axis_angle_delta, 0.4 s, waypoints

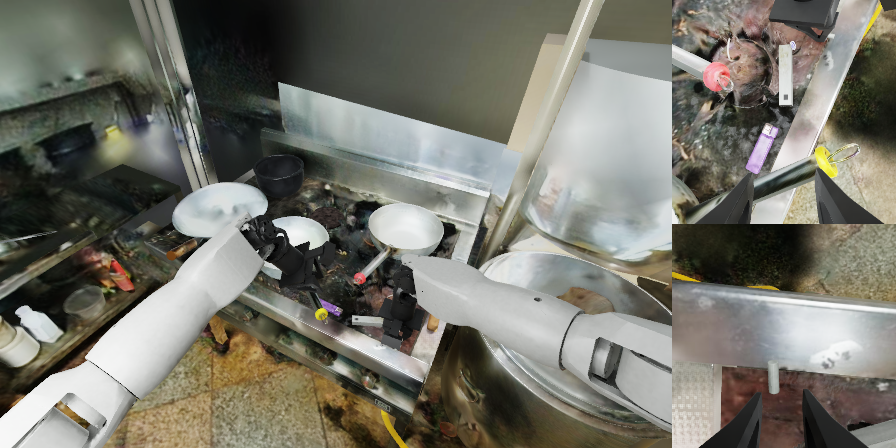R 626 -89 25, -16 7 -99, 41 91 0, 25. L 672 105 187, 10 -56 -82, -98 8 -17, 38. Base. Camera 153 58 789, 77 0 -63, 0 -100 -1

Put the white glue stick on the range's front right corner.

right position: -0.3 -0.3 -0.3; rotation: 0.03 0.20 0.98 2.9; gripper: 2.5
left position: -0.1 -0.1 0.0; rotation: -0.12 -0.01 0.99 0.4; gripper: 3.9
base: -0.1 0.1 0.0
